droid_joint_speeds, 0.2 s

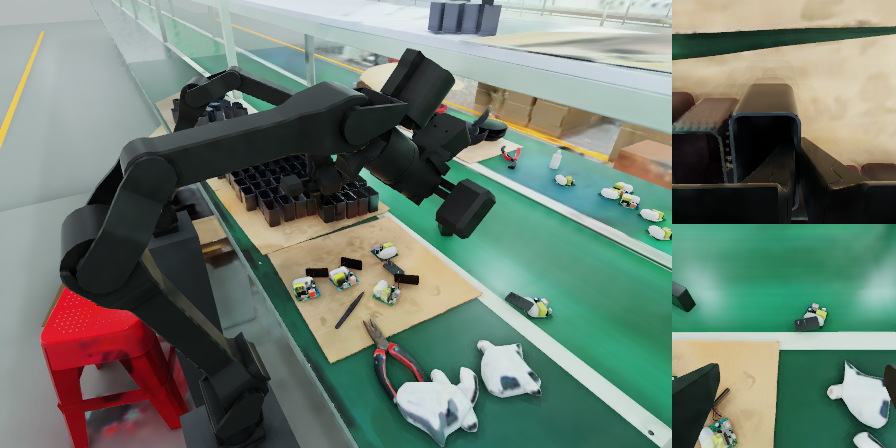R joints 0 70 74 -45 0 1, 353 -305 280, 75 0 -66, -1 -100 -1, 86. L joints -27 121 97 -66 0 68, 363 122 57, 1 0 -100, -100 8 -1, 0. Camera -23 -642 568, 41 72 -56, 87 -50 -1

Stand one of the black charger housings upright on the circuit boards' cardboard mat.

[0.00, 0.00, 0.00, 0.00, 0.00, 0.00, 0.00, -0.12, 0.01, 0.27, -0.27, 0.00, -0.12, 1.00]
